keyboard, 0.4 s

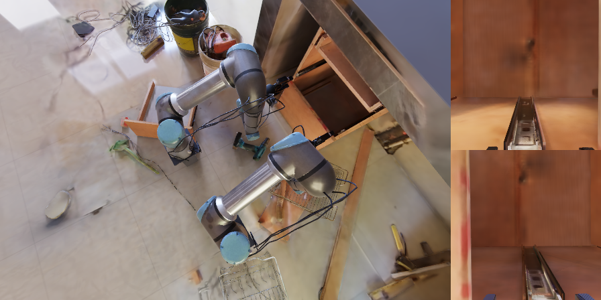R 548 908 335, 87 0 49, 0 -100 0, 62. L 370 906 652, 88 0 48, 0 100 0, 62. Camera 1309, 1 96 27, 100 -1 0

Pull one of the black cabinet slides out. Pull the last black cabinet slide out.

R> d28 w15 x2 L> d28 r1 w16 x2
